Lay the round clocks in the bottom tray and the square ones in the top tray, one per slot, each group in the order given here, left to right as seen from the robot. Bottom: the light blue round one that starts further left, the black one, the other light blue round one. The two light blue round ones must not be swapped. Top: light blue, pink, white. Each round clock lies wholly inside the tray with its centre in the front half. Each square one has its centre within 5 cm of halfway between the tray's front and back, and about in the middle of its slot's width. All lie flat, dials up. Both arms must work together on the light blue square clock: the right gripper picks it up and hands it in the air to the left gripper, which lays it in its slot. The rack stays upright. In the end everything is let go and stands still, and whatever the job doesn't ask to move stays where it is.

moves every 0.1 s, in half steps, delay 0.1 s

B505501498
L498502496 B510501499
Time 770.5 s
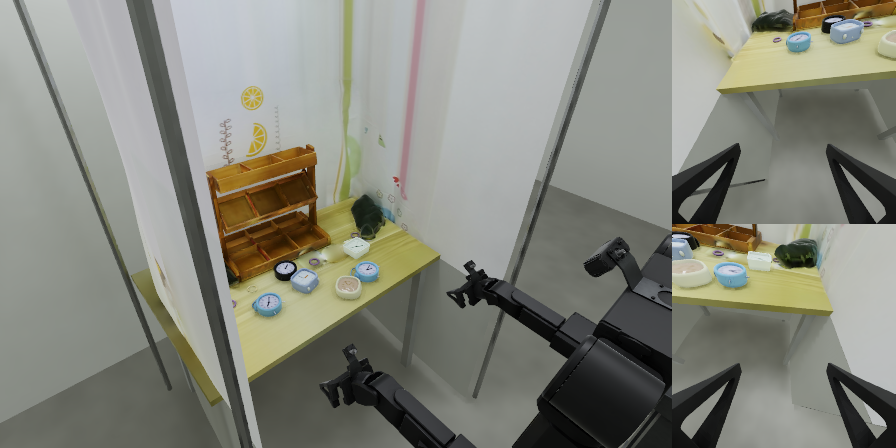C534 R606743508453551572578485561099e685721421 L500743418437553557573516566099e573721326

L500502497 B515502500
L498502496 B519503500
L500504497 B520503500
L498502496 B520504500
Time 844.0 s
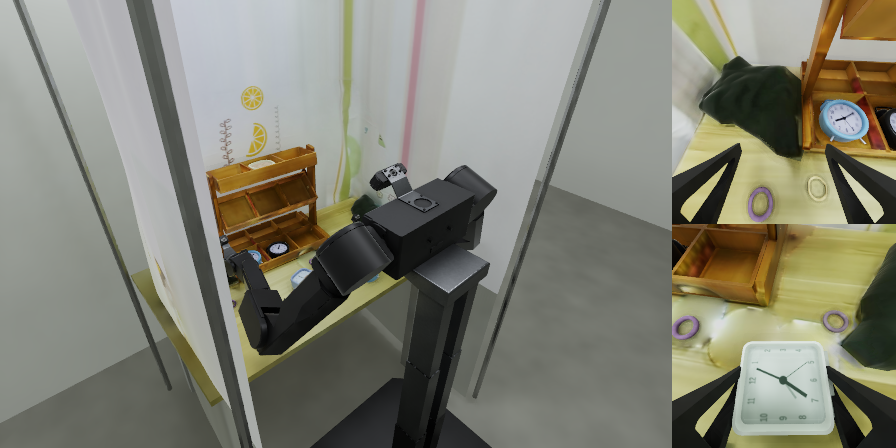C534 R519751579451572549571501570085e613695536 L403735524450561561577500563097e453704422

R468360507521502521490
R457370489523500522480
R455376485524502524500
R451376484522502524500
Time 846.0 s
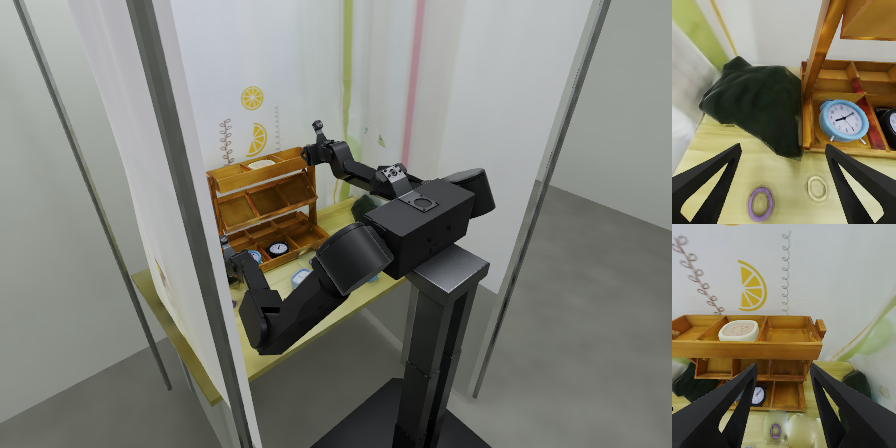C534 R476650580444536575580500560061e566669556 L403735524450561561577500563097e453704422

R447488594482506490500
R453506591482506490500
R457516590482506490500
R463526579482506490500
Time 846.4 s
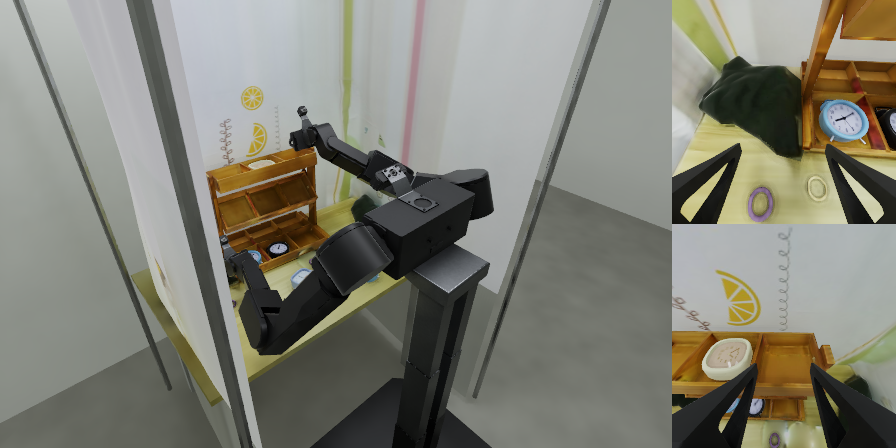C534 R465646596447546571580500559061e557659557 L403735524450561561577500563097e453704422

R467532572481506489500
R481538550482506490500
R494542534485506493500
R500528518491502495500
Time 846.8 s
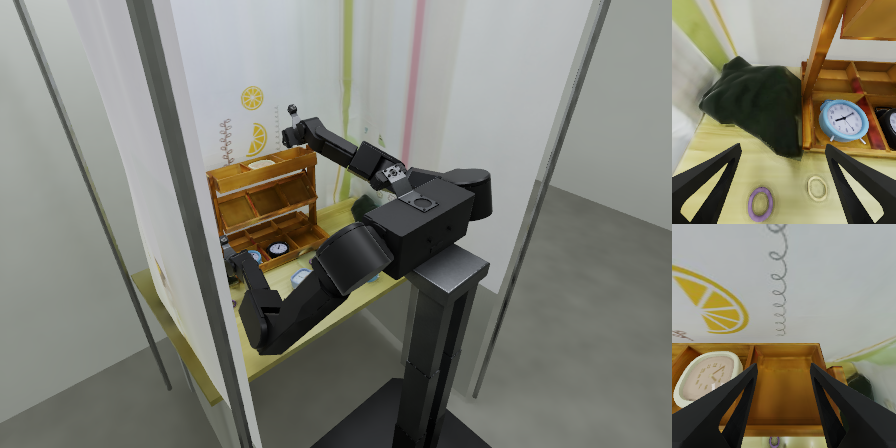C534 R457652609453558567581500558061e548651556 L403735524450561561577500563097e453704422

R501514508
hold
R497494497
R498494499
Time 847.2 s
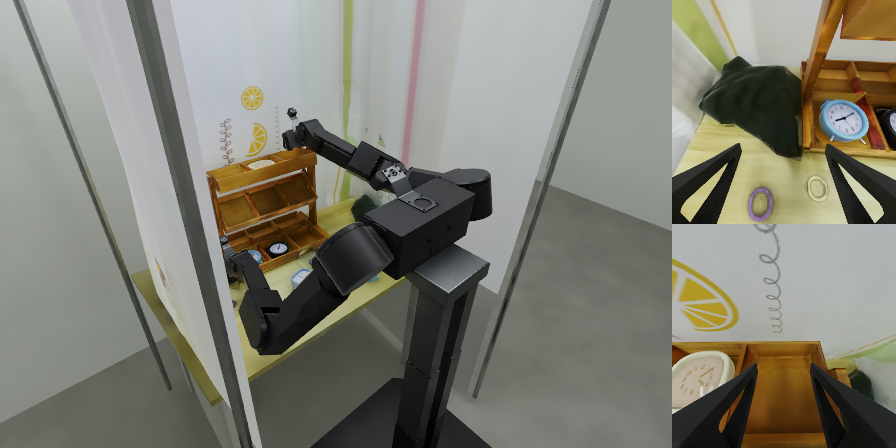C534 R457656611455560566582499557061e547651555 L403735524450561561577500563097e453704422

R500494500
R500496500
R500496500
R498496499
R498496499
R500496500
R498496499
R500496500
R510490485505500507515
R521486470512500510515
R538484441522498517531
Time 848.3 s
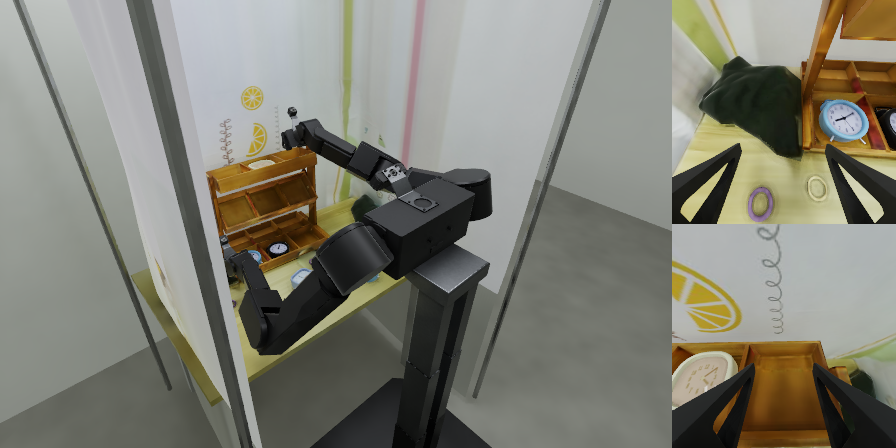C534 R457655610454560566582501557067e547651555 L403735524450561561577500563097e453704422

R565490432527500518523
R572498411524496513516
R569500396518494510505
R568498392515494510500
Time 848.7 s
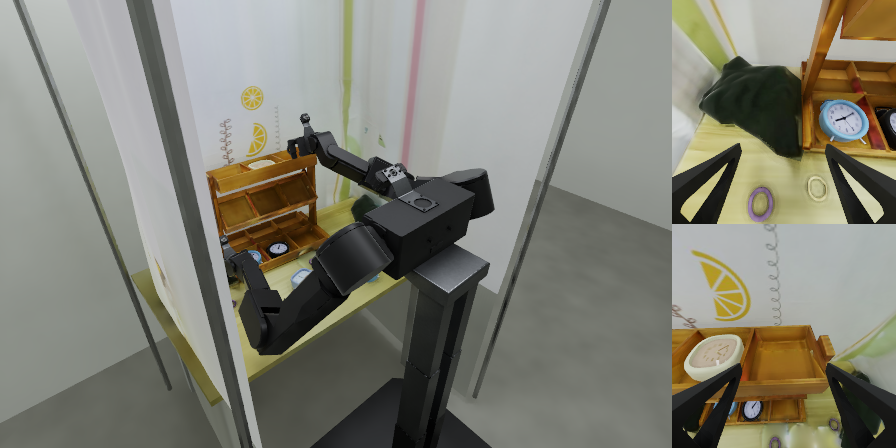C534 R467653597450545574583501555097e557664556 L403735524450561561577500563097e453704422

R571504394513494509500
R574514400513494506500
R577520402512494505500
R576552428506490502500
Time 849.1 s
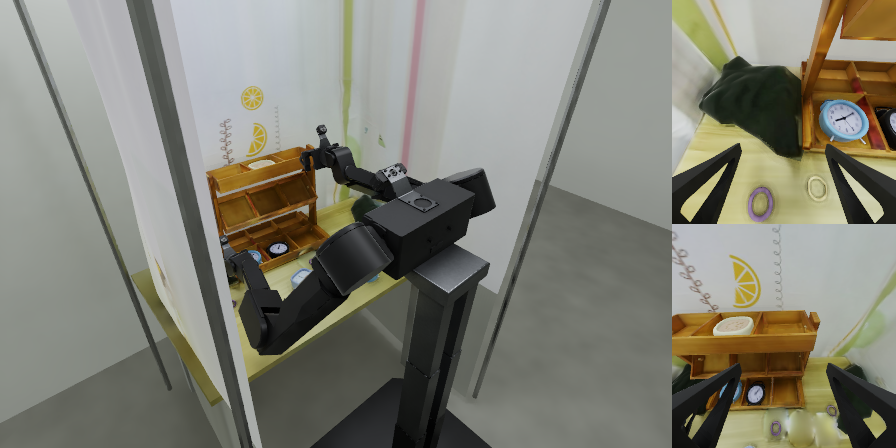C534 R481654576447534578583501556099e569672555 L403735524450561561577500563097e453704422

R573580452503488500500
R578608480498492496500
R572612491498490496500
R569604497497492497500
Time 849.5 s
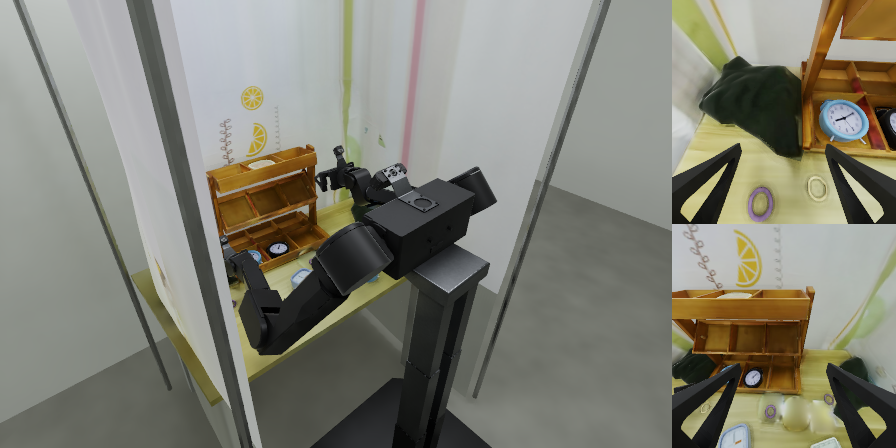C534 R492666568442531575579501561099e582681552 L403735524450561561577500563097e453704422

R571596501497494497500
R558572500498496496500
R547552501498498496500
R524520503
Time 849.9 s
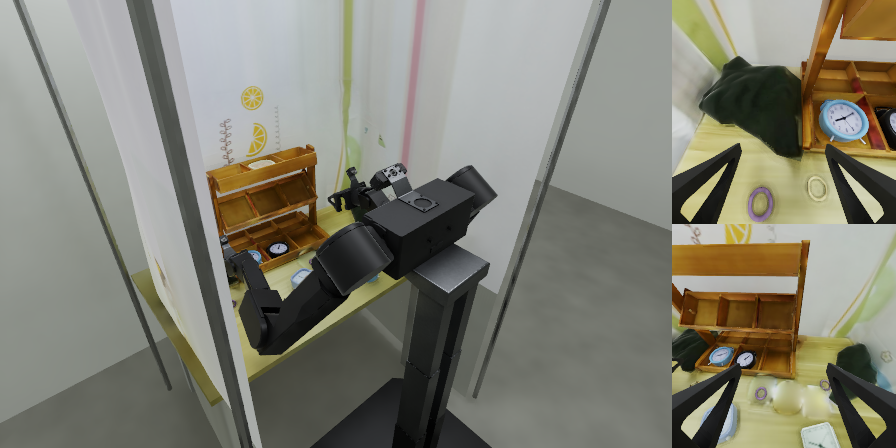C534 R503687567438534571576501565099e601690545 L403735524450561561577500563097e453704422

R517502504
R511498502
R510498501
R510498501
R510498501
R509496502
R510498504
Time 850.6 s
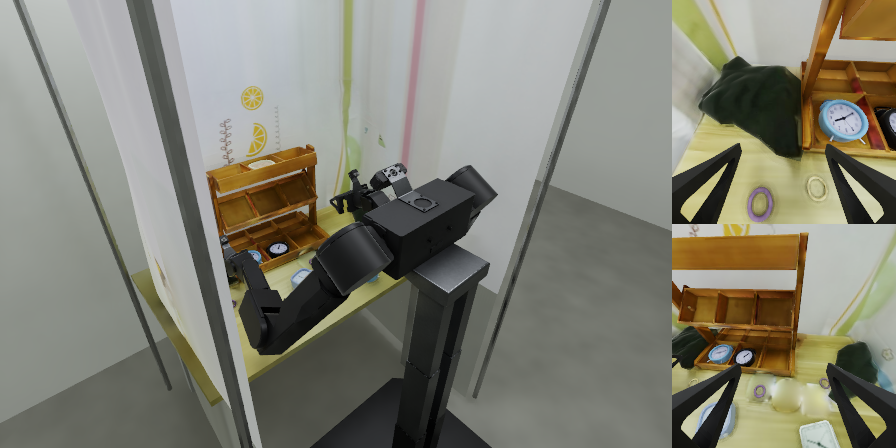C534 R505688567438534571575501566099e604690544 L403735524450561561577500563097e453704422

R509498502
R509500502
R507500501
R509500502
R509500502
R509500502
R507500501
R507500501
R507502501
R504502501
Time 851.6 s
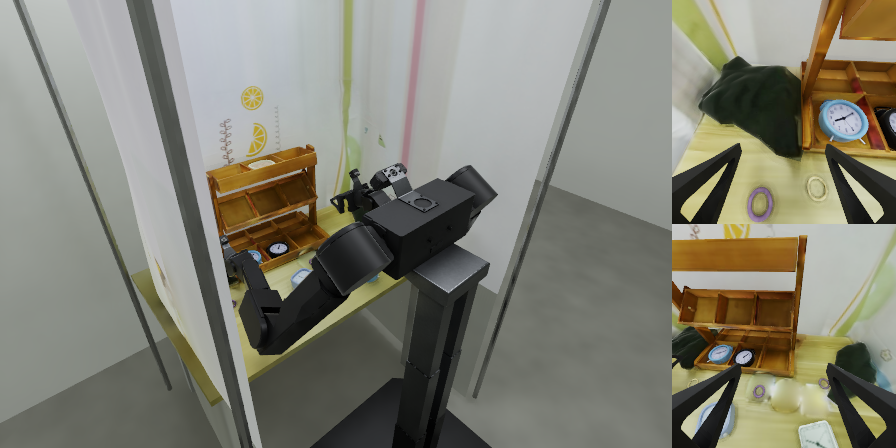C534 R505688567438533571575501566099e604690544 L403735524450561561577500563097e453704422

R506502502
R504502501
R504502501
R504502501
R504502501
R504502501
R504502501
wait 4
Re504524480
Re503546460
Re495560445
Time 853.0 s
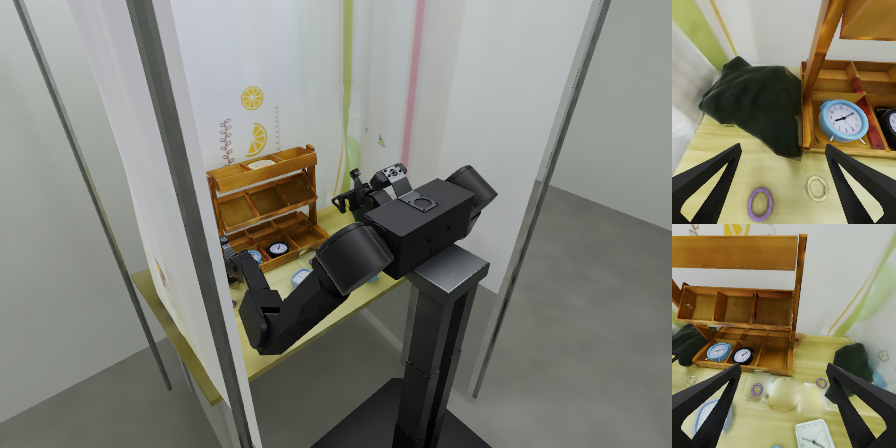C534 R507688568438534571575499566099e606691542 L403735524450561561577500563097e453704422

R490504494e484564442
R493504499e482558442
R495506503e480556440
R495510503e478550443
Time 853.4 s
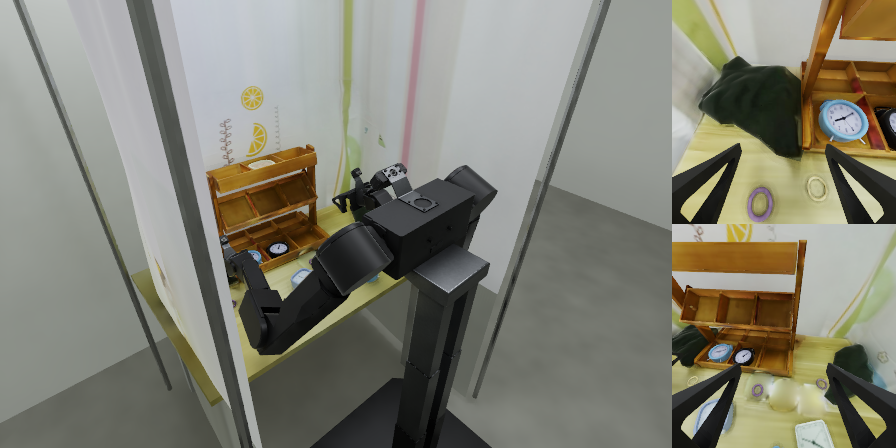C534 R507687567437533570574500567099e606701533 L403735524450561561577500563097e453704422

R495510503
R497510503
R495506503
R495508503
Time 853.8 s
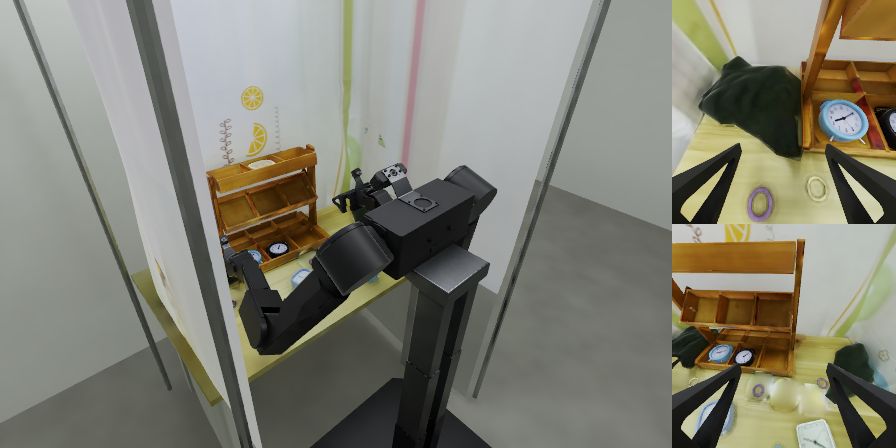C534 R507687567437533571575501566099e604706526 L403735524450561561577500563097e453704422

R495506503
R493508502
R495506503
R493508502
R493506502
R493506502
R493506502
R493506502
R493506502
R494506500
R496502499
hold
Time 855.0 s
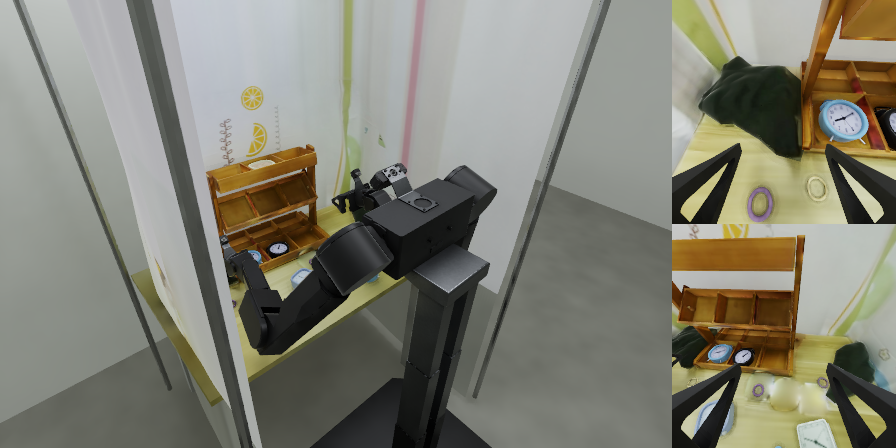C534 R506688567438533571575501566099e603707526 L403735524450561561577500563097e453704422

hold
R508518499500498500500
R518536500
R540576500492494493500
R556596503492492488500
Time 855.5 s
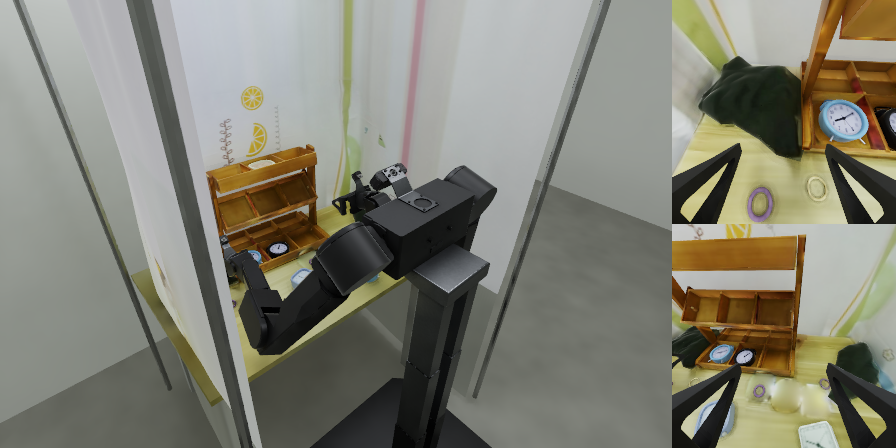C534 R507691566435532569573503568099e606707523 L403735524450561561577500563097e453704422

R572604512492496482500
R567606508486496483500
R566604507484494478500
R567604508483494474500
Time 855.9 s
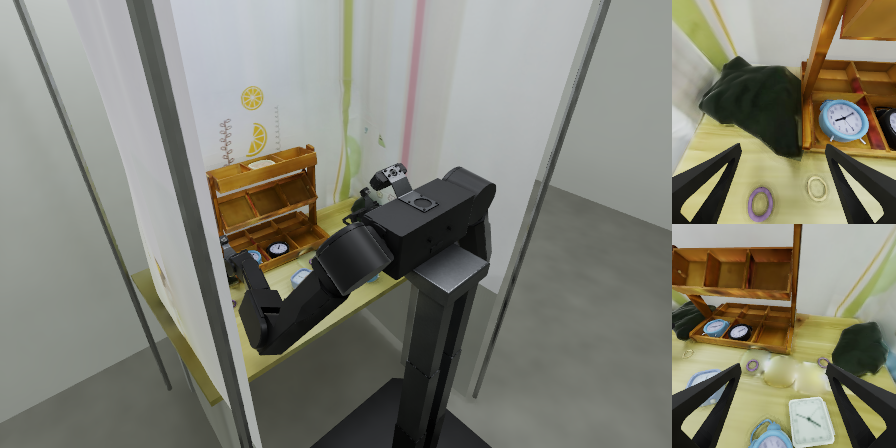C534 R517710566434543562569503572099e621705519 L403735524450561561577500563097e453704422

R567596511481494473500
R563594510478494470500
R559584511479496469500
R555578510478496470500
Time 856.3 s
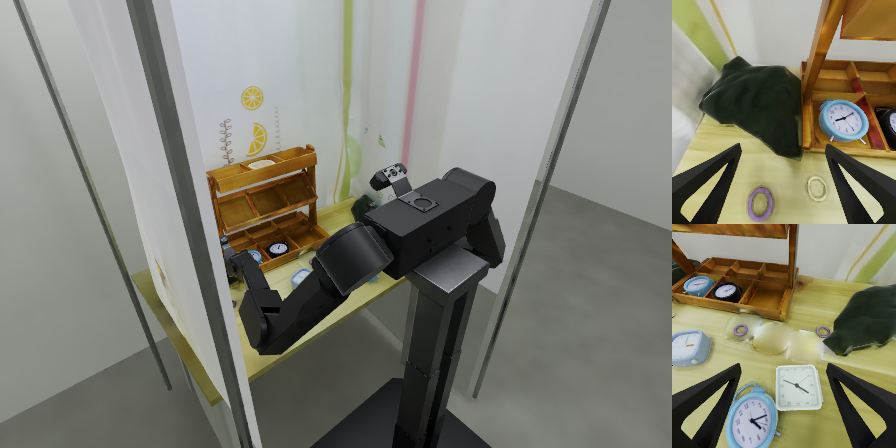C534 R526727565439560552566502575099e629700519 L403735524450561561577500563097e453704422

R537570509483496477500
R526566512489498480500
R508554515494500489500
R496542517
